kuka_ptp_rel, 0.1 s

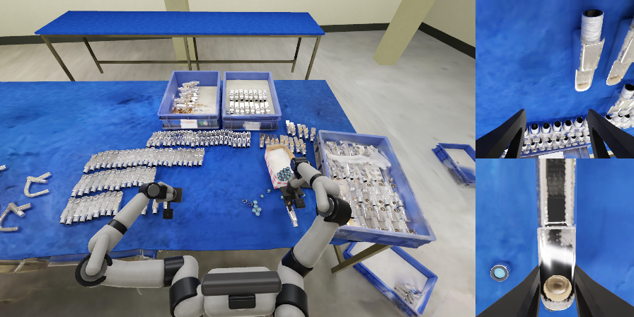R joints 35 160 44 -95 -27 -79 -2, 391 -272 82, -29 2 -96, -12 99 6, 28. L joints 28 111 56 -125 -33 -54 -50, 440 312 103, 42 14 -90, -1 99 15, 54. Camera -69 18 1013, 63 -3 -77, -4 -100 2

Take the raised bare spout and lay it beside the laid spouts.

R: PTP_REL {A1 -0.94, A2 0.11, A3 -0.05, A4 -1.28, A5 2.26, A6 2.09, A7 -0.15}
R: GRIP(0.0)
L: PTP_REL {A1 -0.66, A2 4.23, A3 0.21, A4 0.19, A5 2.38, A6 0.66, A7 -0.22}
L: GRIP(55.4)
